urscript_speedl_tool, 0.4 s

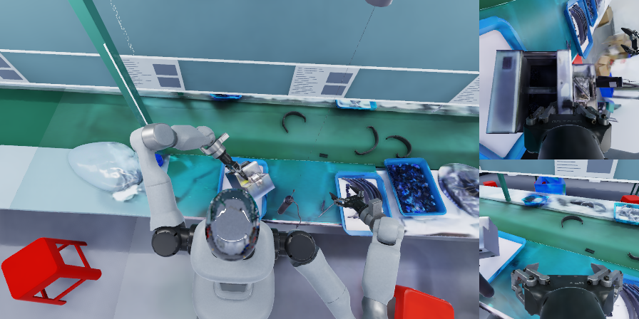R 476 1119 421, -26 58 77, 95 2 31, 102. L 41 1190 502, 67 57 -48, 40 -82 -41, 26. Camera 1402, 1 89 46, 100 -1 0

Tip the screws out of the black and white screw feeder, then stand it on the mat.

speedl(in_tool([0.000, 0.000, 0.000, 0.00, 0.00, 0.00]), a=5) # right
rq_move(0) # right
speedl(in_tool([0.015, 0.043, -0.022, -0.16, 0.19, -0.13]), a=5) # left
rq_move(255) # left
